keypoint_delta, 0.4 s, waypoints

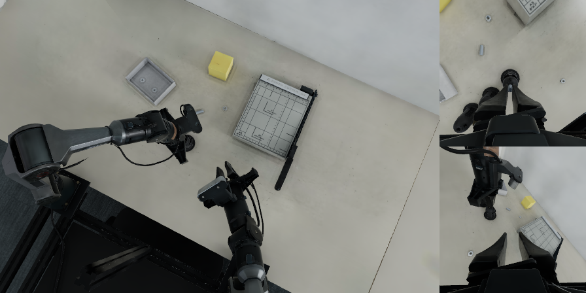R 12 948 124, -21 56 80, 78 -40 48, 21. L -113 1027 223, 19 98 8, 37 0 -93, 7. Camera 1101, 0 98 19, 100 0 0

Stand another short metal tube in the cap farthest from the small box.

R500500500495502497502499502 L504498502491501504496501492
